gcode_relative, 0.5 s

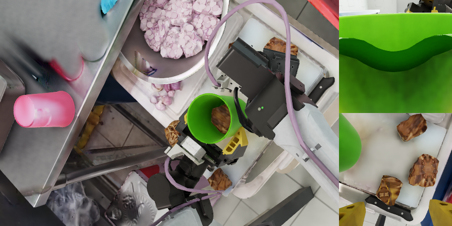R 321 -29 156, 23 35 -91, 81 -59 -2, 65. L 289 94 142, 58 -81 -2, -81 -58 1, 88. Camera 212 -288 960, 14 52 -85, -31 -79 -53

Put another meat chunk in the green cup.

T1 G91 G1 X9.9 Y-16.7 Z-57.1 A-1.9 B2.6 C-12.7 S65.5
T2 G91 G1 X0.0 Y0.0 Z0.0 A0.0 B0.0 C0.0 S47.5
